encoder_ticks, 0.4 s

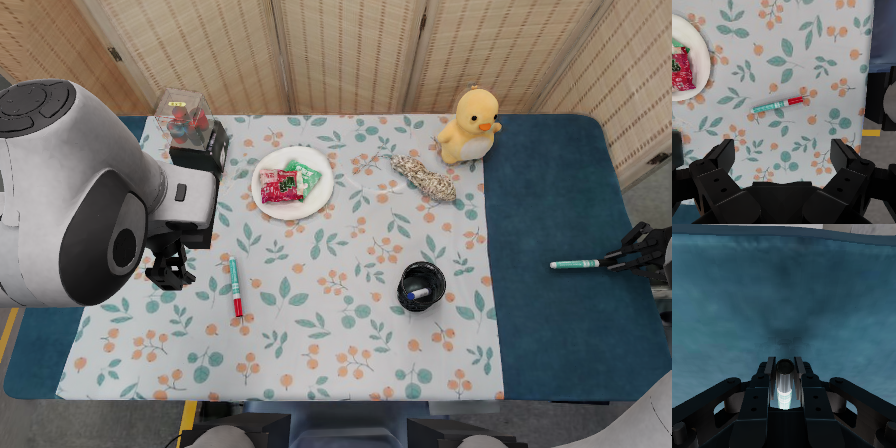R joints -22 39 -25 -104 37 109 -26, 422 -577 40, -5 52 -86, -100 -5 2, 16. L joints 1 -41 1 -153 -1 113 46, 332 257 309, 1 -2 -100, -100 -2 -1, 85. Camera 141 24 861, 40 2 -92, 3 -100 -1
1792,2492,1760,859,2465,3284,1751,16,2060,1584,2060,306,2042,3332,2569,85

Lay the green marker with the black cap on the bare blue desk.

1783,2524,1773,887,2483,3284,1737,0,2060,1584,2060,306,2042,3332,2569,85
